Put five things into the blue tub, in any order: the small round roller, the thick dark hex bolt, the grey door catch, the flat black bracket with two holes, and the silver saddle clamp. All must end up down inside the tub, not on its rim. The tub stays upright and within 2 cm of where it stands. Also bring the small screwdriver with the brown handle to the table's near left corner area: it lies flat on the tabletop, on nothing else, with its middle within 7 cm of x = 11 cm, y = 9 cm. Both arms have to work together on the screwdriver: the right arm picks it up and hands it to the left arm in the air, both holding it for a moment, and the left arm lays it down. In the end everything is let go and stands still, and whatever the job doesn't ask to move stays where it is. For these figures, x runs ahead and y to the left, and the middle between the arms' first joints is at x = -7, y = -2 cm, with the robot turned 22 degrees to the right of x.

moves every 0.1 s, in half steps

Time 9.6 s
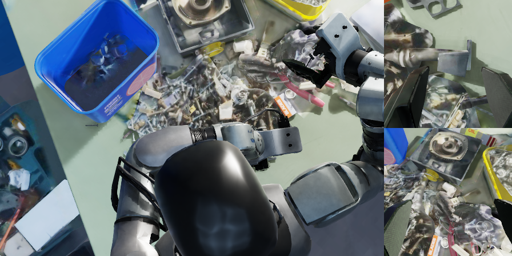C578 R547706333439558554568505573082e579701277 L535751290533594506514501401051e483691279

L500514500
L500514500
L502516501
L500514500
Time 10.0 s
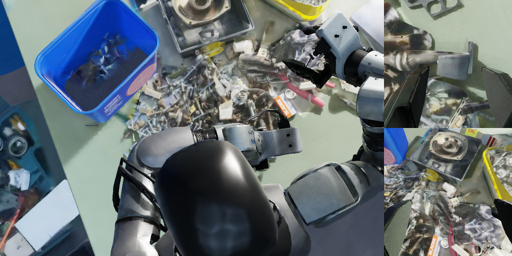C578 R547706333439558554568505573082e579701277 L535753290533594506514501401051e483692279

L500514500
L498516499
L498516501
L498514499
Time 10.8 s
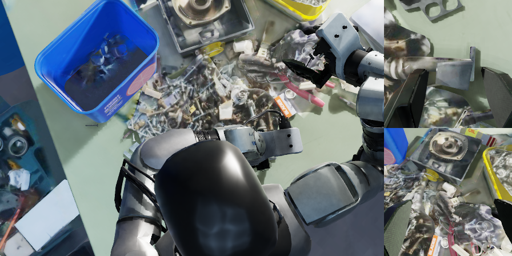C578 R547706333439558554568505573082e579701277 L536755291534594506514501401051e484693278

L498500499
hold
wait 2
L496502501
L498502499500500500460
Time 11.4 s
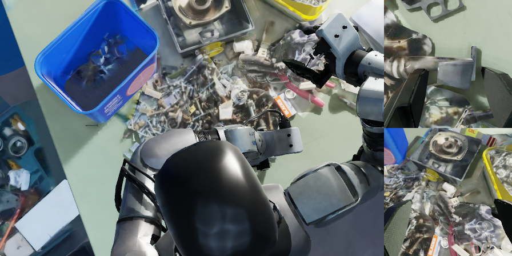C578 R547706333439558554568505573082e579701277 L536755291534594506514501401044e484693279

L499500498500500500460
L498500499500500500463
L498500499500500500471
L500500500500500500471
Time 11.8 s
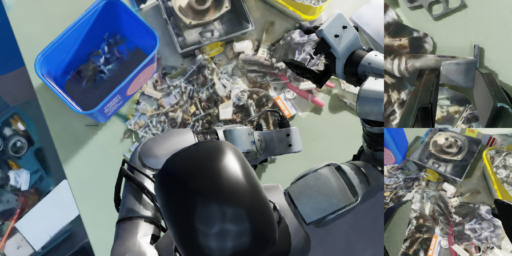C578 R547706333439558554568505573082e579701277 L536755291534594506515501401029e484693279

L501500498500500500471
L490458506499498502490
L479414515
L453402535500494506490
L431416545502492509490
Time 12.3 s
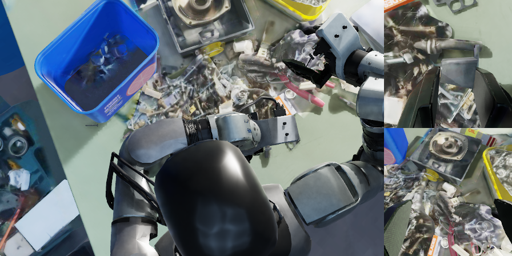C578 R547706333439558554568505573082e579701277 L532744295532594508516503401029e480686281

L418428554501490511490
L417428558503490511490
L414430561503490511490
L413430565505490512490
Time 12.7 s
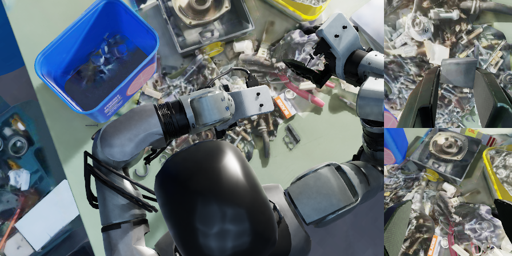C578 R547706333439558554568505573082e579701277 L514730306523597511523506403029e471673282

L410432568505488512490
L410434570507488512490
L402432574507486512490
L400432574506486514490
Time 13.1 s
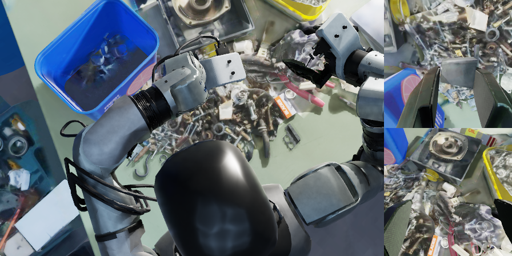C578 R547706333439558554568505573082e579701277 L499718317516598514529509405029e467663280

L413450559507488512490e488480490
L430468541507490510490e485494494
L446478529506492508490
L461478522507494506490
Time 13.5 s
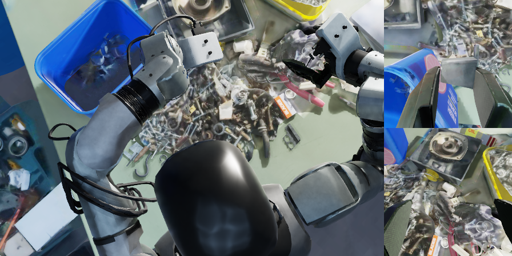C578 R547706333439558554568505573082e579701277 L489714322511598515532511406029e466660278

L463480521507494506490
L468482518507496504490
L472484517507496504490
L475484516505496504490
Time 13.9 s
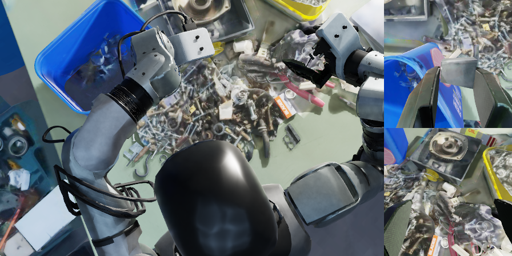C578 R547706333439558554568505573082e579701277 L486713323510598516533512406029e464660278

L477484516505496505490
L475482516507494506490
L477484516507494504490
L482486514505496504490
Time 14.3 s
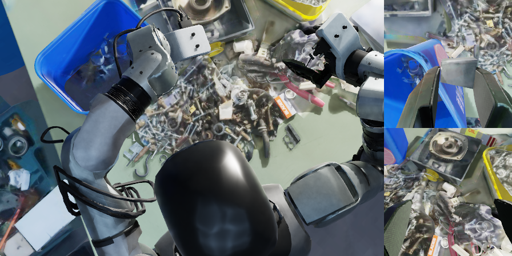C578 R547706333439558554568505573082e579701277 L484712324509598517534513407029e464660278

L482486512505496504490
L485488510505496504490
L489488509505498504490
L489488509505498504490
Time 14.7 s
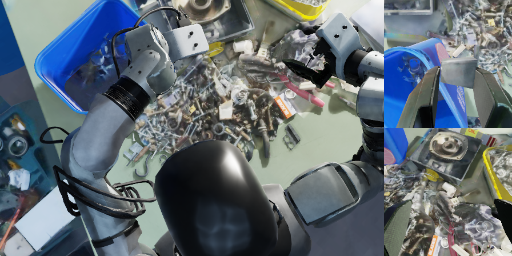C578 R547706333439558554568505573082e579701277 L483712325508598517534513407029e464660278

L489488509505498504490
L492492508
L493496504
L495498503
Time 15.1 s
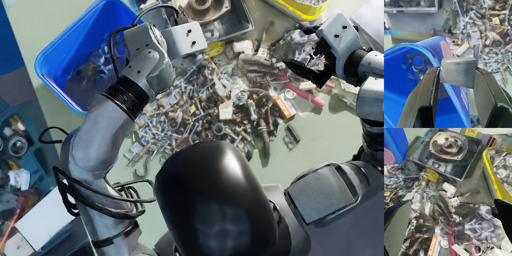C578 R547706333439558554568505573082e579701277 L482711326507598519534515407029e464659278

hold
hold
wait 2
L470498504501496502490
L440498506503494505490
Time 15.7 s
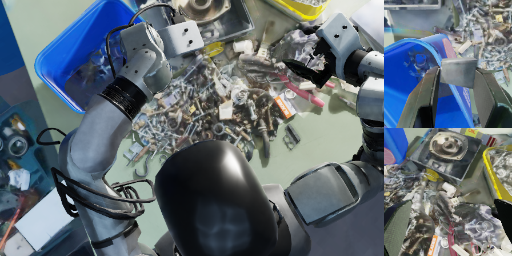C578 R547706333439558554568505573082e579701277 L481711326506598519535516408029e464659277

L419498508503492505490
L445502503
L445504503501496504490
L434502504502496507490
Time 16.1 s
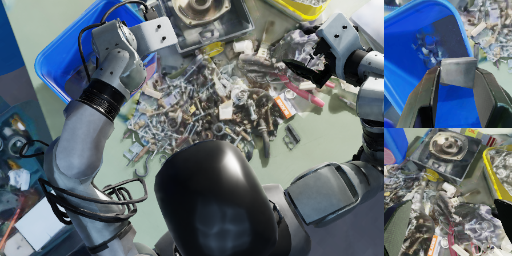C578 R547706333439558554568505573082e579701277 L468710328502598522538520410029e458659275

L417502506502492507490
L443502505501496504490
L443510505500496506490
L434516506502494507490
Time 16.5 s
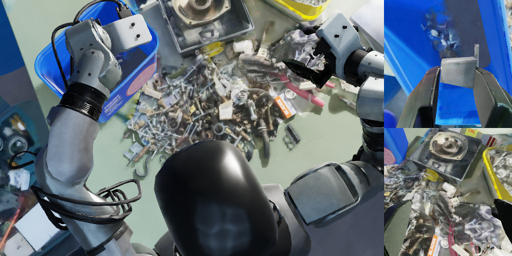C578 R547706333439558554568505573082e579701277 L456710329498597524540522411029e455660274

L419522506504490509490
L443514505502494507490
L462534504504494507490
L468558503504494507490
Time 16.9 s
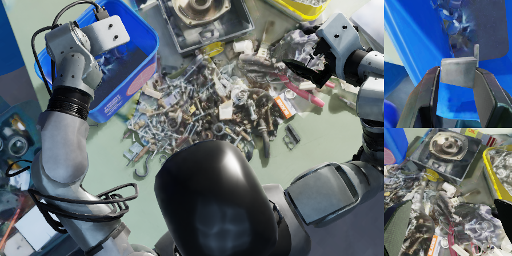C578 R547706333439558554568505573082e579701277 L447713330493596526543526414029e453663273

L466576501504492507490
L479548502503494505490
L489550503503496505490e497540503
L495562503e501548504
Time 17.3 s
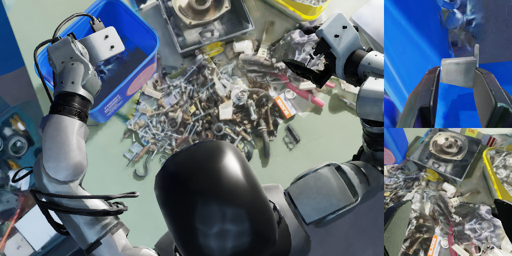C578 R547706333439558554568505573082e579701277 L442727329488596526545529416029e452671274

L498574501503496503490
L500548508505498504490
L503542505
L501540504
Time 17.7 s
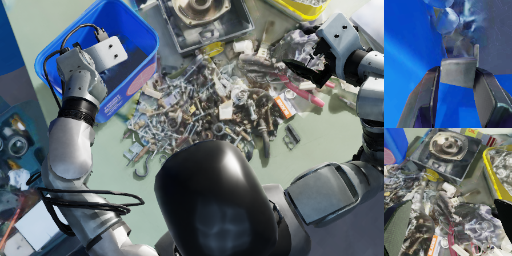C578 R547706333439558554568505573082e579701277 L442736330486595528546531417029e452678274

L502540501
L501532502
L504526501
L504524501
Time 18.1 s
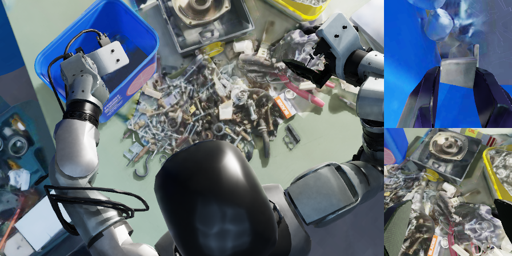C578 R547706333439558554568505573082e579701277 L442742330486595528546531417029e454682275

L504520501
L502516501
L502514499
L504516499
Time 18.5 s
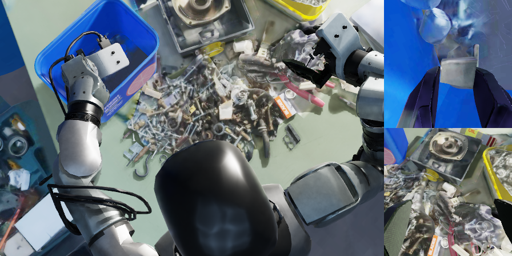C578 R547706333439558554568505573082e579701277 L441744330486595528546531417029e455684275

L506518500
L504514499
L502508499498500499514
L504504499498500499512
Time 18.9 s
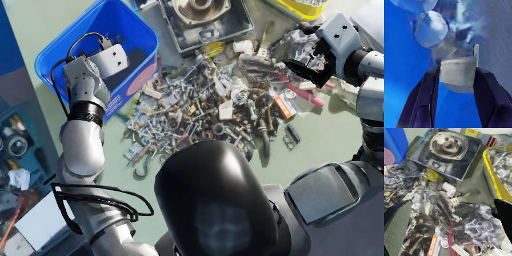C578 R547706333439558554568505573082e579701277 L442746330486595528546532417030e456685275

L502504499498500499510
L503504497
L505506497
L505504497
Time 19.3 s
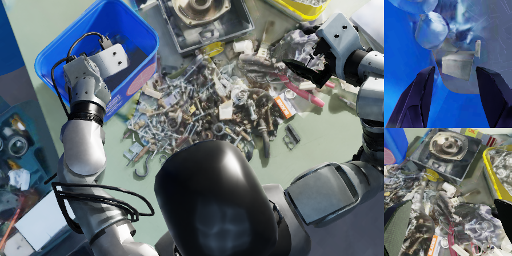C578 R547706333439558554568505573082e579701277 L442746330486595528546531417040e456685276

L503504497
hold
hold
hold
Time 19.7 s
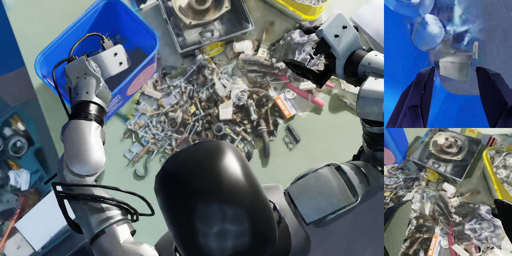C578 R547706333439558554568505573082e579701277 L442746330487595528546531416040e456684275

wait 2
L498452499
L498406501
L509376498499502496500
L519380493496504493500
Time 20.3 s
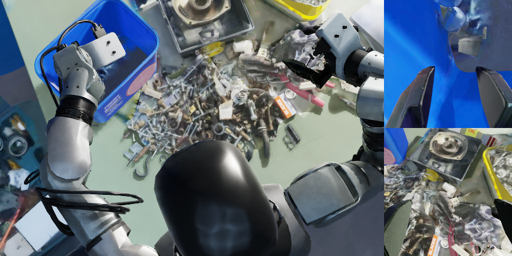C578 R547706333439558554568505573082e579701277 L441729331486595529546532417040e452674274

L530384481493506490500
L540388476491508487500
L552424463491508487513
L565458454493506490513e484474477
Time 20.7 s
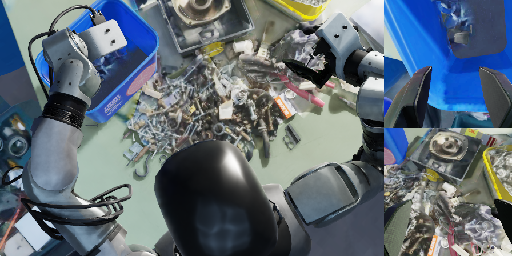C578 R547706333439558554568505573082e579701277 L446712327491596526544527415045e450663271

L574480450493506490507e483488481
L554482471500506494500
L553486473500504494500
L561490467500504494500
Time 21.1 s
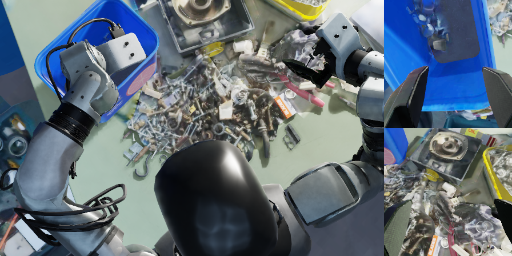C578 R547706333439558554568505573082e579701277 L457711319497598521544521412052e448662268

L574494456498504491500
L554494469500504494500
L556498472500504494500
L564504472500504492500
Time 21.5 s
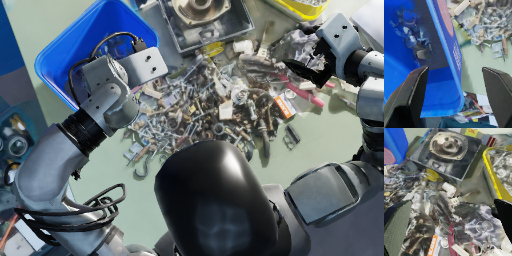C578 R547706333439558554568505573082e579701277 L466711313500598520543518411052e448661268

L578510466498506491500
L557504474500504492500
L557506481500502494500
L565512483500502492500
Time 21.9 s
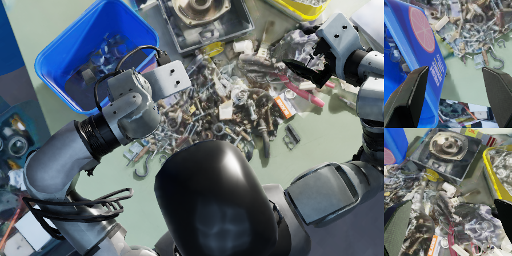C578 R547706333439558554568505573082e579701277 L477714308504598518541515410052e451665272

L579520478498504491500
L554510486500502492500
L557514483496502491500
L564518485498504491500
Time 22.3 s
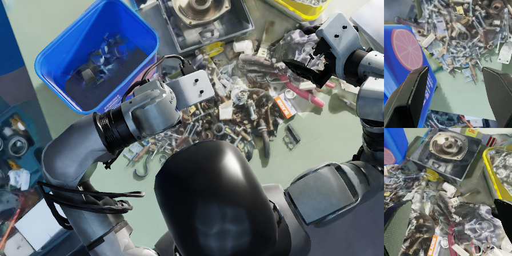C578 R547706333439558554568505573082e579701277 L487717305506598518539514409052e456668276

L581526477494506490500
L558516485496502491500
L558516485497500489500
L566520487497500489500e530504512
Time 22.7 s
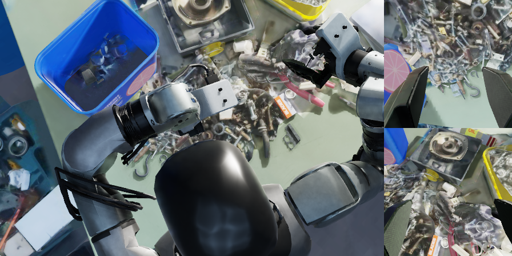C578 R547706333439558554568505573082e579701277 L498722302510598516537511408052e462671279

L583528479496502486500e540500513
L555520488498498491500
L558524487497496489500
L567526490499496487500
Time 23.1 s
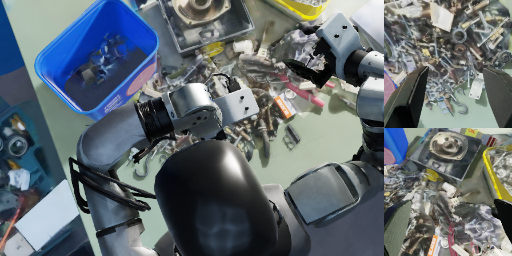C578 R547706333439558554568505573082e579701277 L507726300513598515537510408052e467671281

L580532487498496485500
L556522493499496487500
L555522495499494487500
L564526495502492486500
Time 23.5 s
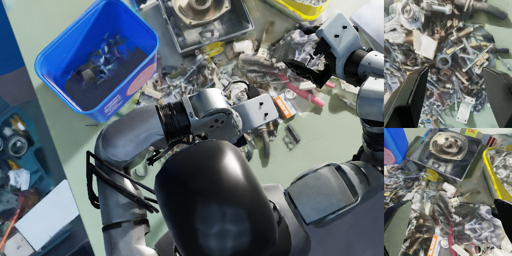C578 R547706333439558554568505573082e579701277 L519732298520597516539507408052e473676282

L579534491500492484500
L555522497502492486500
L556524501502490486500e529554492
L563528503504488485500e535564487
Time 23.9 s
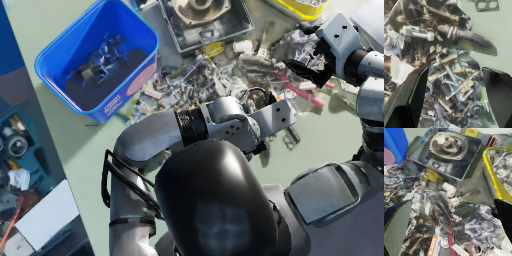C578 R547706333439558554568505573082e579701277 L530738296526595517544504410052e480683282

L572530502505488483500
L552516508508490486500
L545516509506490487500
L543518502503492488500
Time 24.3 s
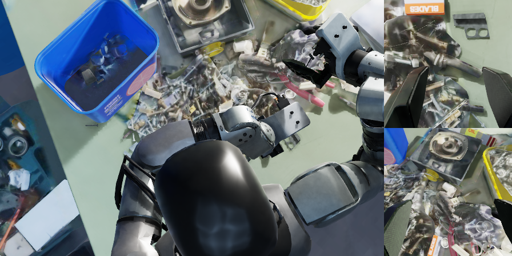C578 R547706333439558554568505573082e579701277 L538743297531592522549504413052e485690279

L544518500503492488500e526534482
L535514501503492488500e519532483
L531508502503494490500
L526502503502496492500
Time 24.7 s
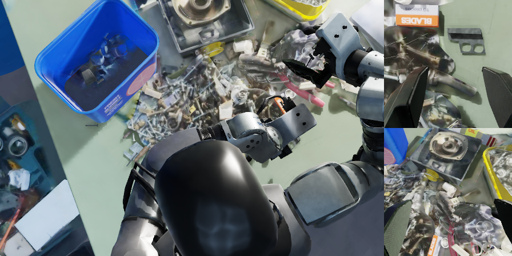C578 R547706333439558554568505573082e579701277 L542746298533591525553503415052e488694277

L528502497500498492500
L524504494500498492500
L522504494500498492500
L522504494500498492500
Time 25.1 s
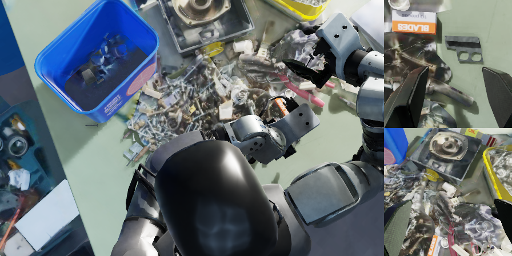C578 R547706333439558554568505573082e579701277 L545747298535590527555503417052e490695276

L524502494500500494500
L521500493500500494500
L517498492
L512496493
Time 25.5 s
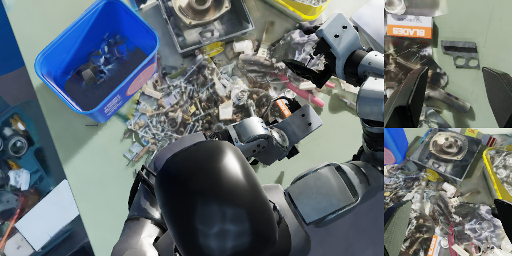C578 R547706333439558554568505573082e579701277 L547748298536589527556502417052e491696276

L510496493
L512496493
L512496493
L510496494
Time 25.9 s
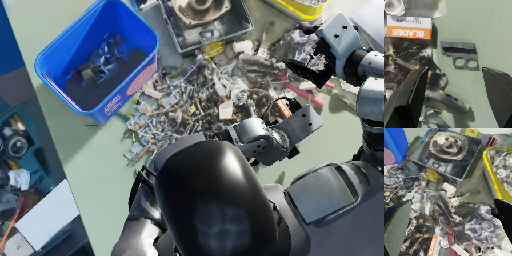C578 R547706333439558554568505573082e579701277 L547748298537589527556502417052e491696276

L507496496
L505496495
L503498497
hold
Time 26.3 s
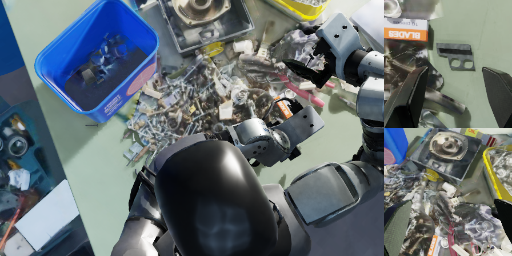C578 R547706333439558554568505573082e579701277 L548748297538589527555501417052e492696275

hold
hold
L513524512500502500500
L525546522
L515544527501502502500
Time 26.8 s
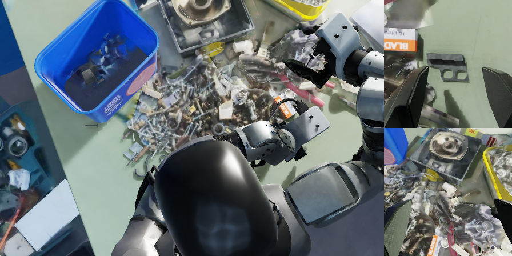C578 R547706333439558554568505573082e579701277 L552751298540588524554499416052e496696274

L499534527
L494526521
L499518512
L493514509
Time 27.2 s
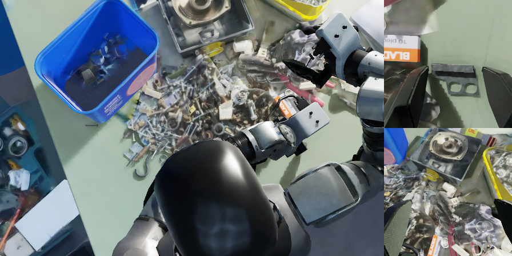C578 R547706333439558554568505573082e579701277 L553755300540588525554499416052e500695272

L492510506
L497506503
L495506503501500502460
L493506502501500504460
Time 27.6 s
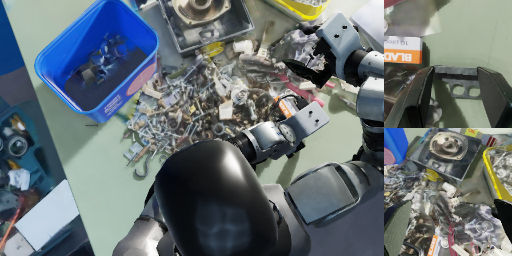C578 R547706333439558554568505573082e579701277 L553755301540588526554500416042e500695272

L494506500501500504460
L493506502501500504460
L494506500501500502460
L494490500
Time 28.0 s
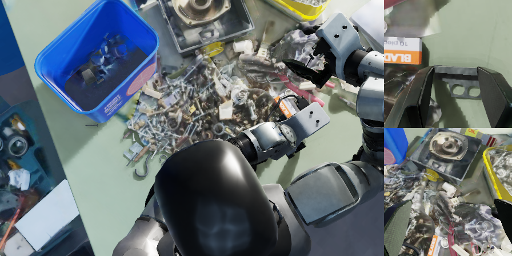C578 R547706333439558554568505573082e579701277 L553755301539588526554501416042e500695272

L494476500
L496452499
L505434495
L505452495
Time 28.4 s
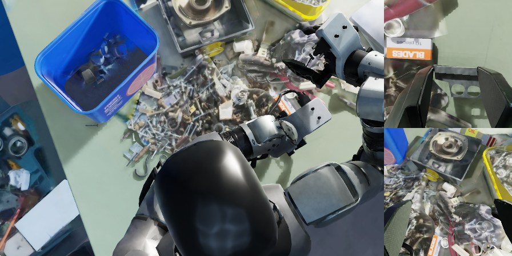C578 R547706333439558554568505573082e579701277 L552748302538589527554502416042e498692275

L505476495
L503494497
L502496501
L502496501
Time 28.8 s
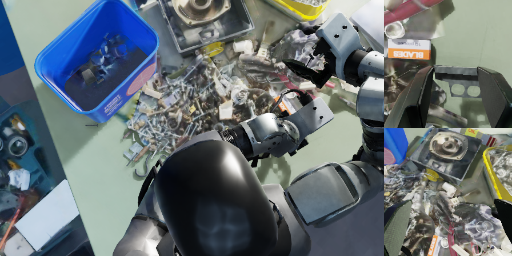C578 R547706333439558554568505573082e579701277 L552746301538589526554501416042e497692275

L500496500
hold
hold
hold
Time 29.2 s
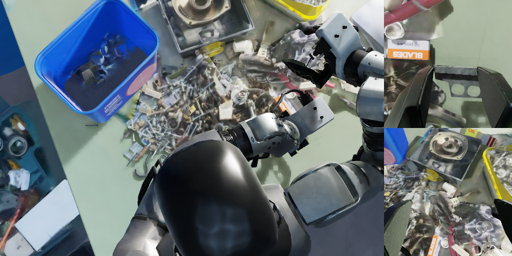C578 R547706333439558554568505573082e579701277 L552746301539588526554501416042e497692275

hold
L475486514499500504490
L454472524500500506490
L439462531500500506490
L463472513
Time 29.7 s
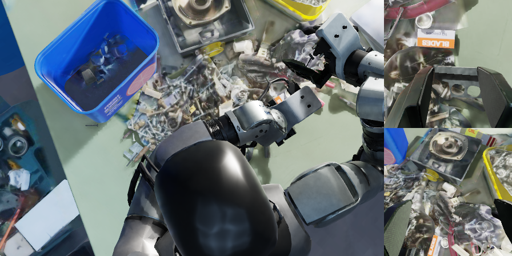C578 R547706333439558554568505573082e579701277 L544742306535590527555504416042e491689278

L463472514499504504490
L453468520498502506490
L438460530500502506490
L458472517
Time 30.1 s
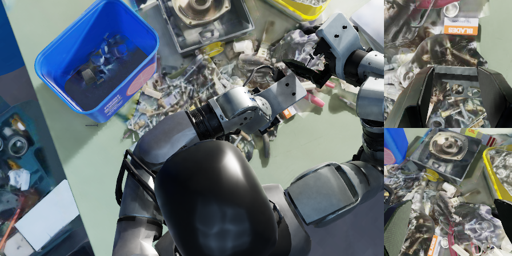C578 R547706333439558554568505573082e579701277 L535736310532591527554506416042e485685281

L460472516499502504490
L452468522498502506490
L436460534500500508490
L456472523
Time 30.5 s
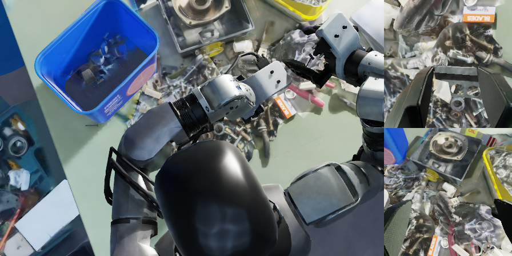C578 R547706333439558554568505573082e579701277 L526730314529592526553507415042e480679282

L456474525501500504490
L446470529502500507490
L431460539504500509490
L451474526502500507490
